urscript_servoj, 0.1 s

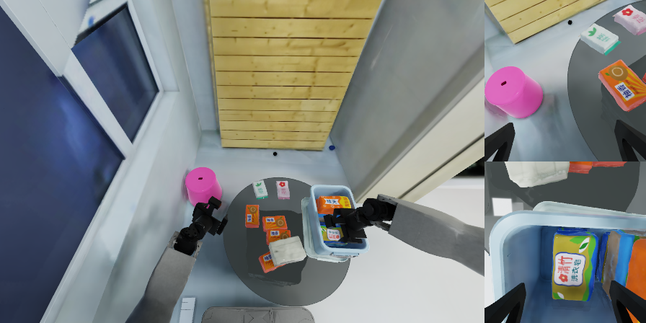R joints -32 -69 69 106 0 -28 48, 415 -299 195, 5 20 -98, 100 2 6, 75. L joints -17 20 -11 -107 -3 29 15, 490 175 195, 74 -30 -60, -49 -86 -16, 89. Torso joints -429. Base. Camera 157 60 942, 62 1 -78, 1 -100 -1
servoj([-0.5504, -1.1994, 1.2121, 1.8552, -0.0025, -0.4863, 0.8325]) # right
rq_move(42) # right
servoj([-0.3048, 0.3475, -0.1864, -1.8618, -0.0588, 0.5147, 0.2627]) # left
rq_move(3) # left
set_torso([-0.429])
set_base([0.000, 0.000, 0.0000])

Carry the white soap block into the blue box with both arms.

servoj([-0.5488, -1.2109, 1.2031, 1.9443, -0.0030, -0.4772, 0.7897]) # right
rq_move(1) # right
servoj([-0.3345, 0.4159, -0.2592, -1.8932, -0.0849, 0.4341, 0.3359]) # left
set_base([0.000, 0.000, 0.0001])
